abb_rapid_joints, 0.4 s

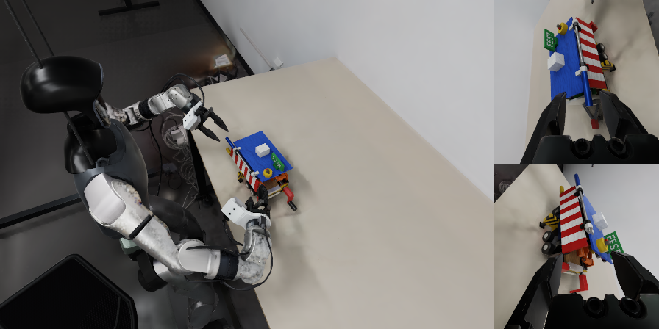R joints -36 -44 30 62 12 -80 46, 328 -136 113, 40 90 -19, 54 -7 84, 53. L joints -22 46 -6 -25 13 10 -67, 308 83 151, 53 -65 -54, -68 6 -73, 36. Camera 117 -545 792, 26 58 -77, 92 -40 0
T_ROB_R: MoveAbsJ [-36.1,-44.0,30.4,61.5,12.5,-79.8,46.0], vmax, fine, tool0;
T_ROB_R: g_MoveTo 52.9;
T_ROB_L: MoveAbsJ [-21.6,45.7,-6.4,-25.2,12.7,10.5,-66.5], vmax, fine, tool0;
T_ROB_L: g_MoveTo 35.9;

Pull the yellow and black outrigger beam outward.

T_ROB_R: MoveAbsJ [-30.7,-47.6,26.9,49.4,22.0,-66.2,38.1], vmax, fine, tool0;
T_ROB_R: g_MoveTo 53.3;
T_ROB_L: MoveAbsJ [-37.3,41.2,-24.7,-22.5,20.4,11.8,-72.2], vmax, fine, tool0;
T_ROB_L: g_MoveTo 36.4;
